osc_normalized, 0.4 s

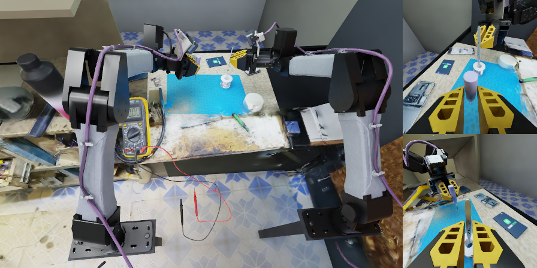R 570 -78 121, 26 95 -17, 95 -28 -14, 8. L 551 64 113, 32 -86 -40, -93 -36 2, 17. Camera -28 101 584, 51 -6 -86, -7 -100 3

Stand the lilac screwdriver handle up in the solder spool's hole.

[-0.001, -0.001, -0.047, -0.006, 0.024, 0.000, 0.96, 0.000, 0.000, 0.000, 0.000, 0.000, 0.000, 0.76]
